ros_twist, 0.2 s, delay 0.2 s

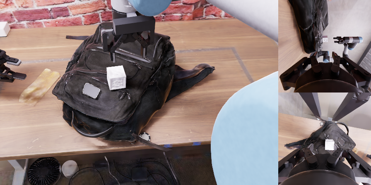R 431 -10 279, 0 0 -100, -16 99 0, 76. L 508 342 187, -29 -95 -8, -3 -8 100, 55. Camera -103 24 727, 66 -8 -75, -11 -99 1

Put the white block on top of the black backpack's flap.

finished: true
